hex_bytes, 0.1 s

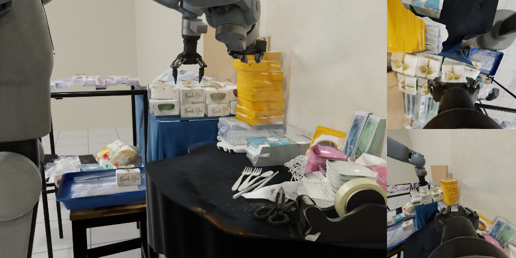R 156 50 958, 28 38 88, 95 -1 -30, 25. L -23 157 1385, -8 98 19, -91 1 -40, 99. Camera 379, 0 24 97, 100 0 0

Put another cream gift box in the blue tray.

800800800800800800BF67FE800823800800800071
